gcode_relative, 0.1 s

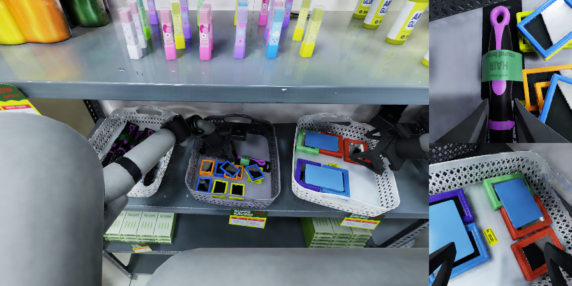R 457 -338 129, 64 38 -67, 68 -69 26, 86. L 523 1 13, -6 -61 -79, -95 27 -13, 24. Base. Camera 64 62 547, 70 0 -72, 0 -100 0

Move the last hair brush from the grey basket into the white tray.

T1 G91 G1 X0.0 Y0.0 Z0.0 A0.0 B0.0 C0.0 S87.5
T2 G91 G1 X0.8 Y-1.1 Z0.5 A0.0 B0.0 C0.3 S2.8
